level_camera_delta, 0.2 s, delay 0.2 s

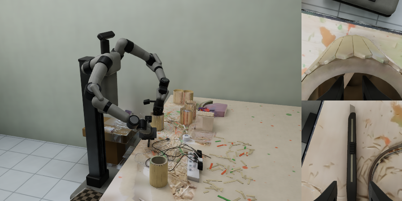R -13 801 1516, 4 77 64, 100 -1 -5, 30. L 36 764 1766, -24 97 2, 5 -1 100, 17. Camera 857, 0 34 94, 100 0 0

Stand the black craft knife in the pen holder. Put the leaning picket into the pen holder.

R500500500500500500501 L516456527505506503502
